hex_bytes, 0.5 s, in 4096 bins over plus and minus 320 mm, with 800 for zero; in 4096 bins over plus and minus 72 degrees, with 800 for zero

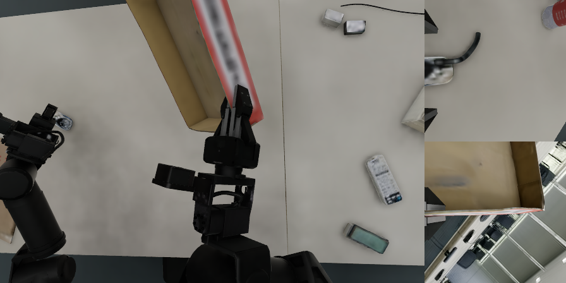R -9 407 64, 12 13 98, 75 -67 0, 7. L -621 668 41, -52 79 33, 54 0 84, 84. Camera 739, -13 99 -3, 99 13 0

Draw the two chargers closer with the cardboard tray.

79E8BB9017087E366CFFF800800800800800800347
